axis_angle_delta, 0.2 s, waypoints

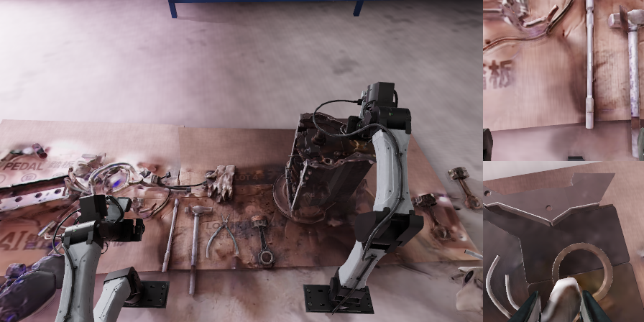R 436 -386 481, 55 -12 -82, -19 -98 2, 28. L 178 359 295, 42 0 -91, 0 -100 0, 98. Camera -131 -46 1134, 57 3 -82, 3 -100 -2

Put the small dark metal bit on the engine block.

right position: 3.7 0.8 0.1; rotation: 0.05 -0.84 0.54 7.7; gripper: 0.0
left position: -0.1 0.0 0.0; rotation: 0.34 0.87 0.37 0.2; gripper: 9.8
